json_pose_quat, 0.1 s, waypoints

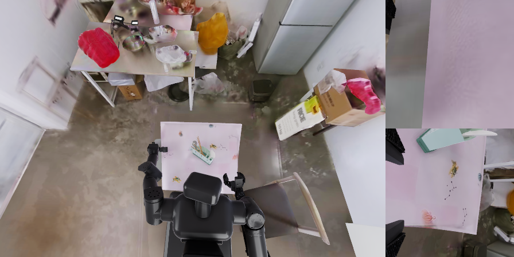R 264 -242 605, 81 9 -59, 14 -99 4, 82. L 487 467 374, 23 26 -94, -96 -7 -26, 82. Camera 30 36 1889, 43 3 -90, 4 -100 -1
{"right": {"position": [0.264, -0.242, 0.605], "rotation": [0.013, -0.887, -0.072, -0.455], "gripper": 0.082}, "left": {"position": [0.487, 0.467, 0.374], "rotation": [0.177, -0.732, 0.658, 0.002], "gripper": 0.082}}

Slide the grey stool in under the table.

{"left": {"position": [0.493, 0.435, 0.368], "rotation": [0.160, -0.734, 0.660, -0.018]}}
